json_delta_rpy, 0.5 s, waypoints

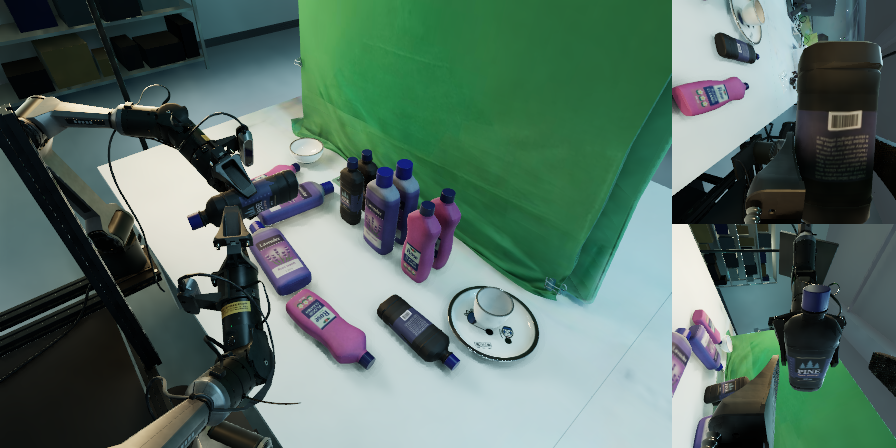R 153 -70 307, 43 86 27, -6 -27 96, 99. L 206 -25 316, 16 -93 -33, -11 -35 93, 71. Camera -8 -550 771, 45 58 -68, 79 -61 0

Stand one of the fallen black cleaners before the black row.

{"right": {"position": {"x": 0.0, "y": 0.0, "z": -0.1}}, "left": {"position": {"x": -0.7, "y": 1.0, "z": 23.4}, "rotation": {"roll": -2.9, "pitch": -1.5, "yaw": 0.7}, "grip": 0.30}}
